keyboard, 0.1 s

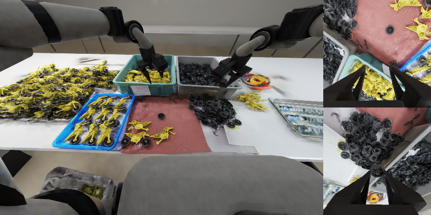R 292 244 399, 0 99 13, -53 -11 84, 36. L -26 235 420, 23 97 0, -84 20 -50, 59. Base. Camera 394, 1 72 70, 100 -1 0

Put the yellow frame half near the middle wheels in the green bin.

R> d4 r4 w15 i1 e2 x16 L> d2 f1 s9 i1 e4 j1
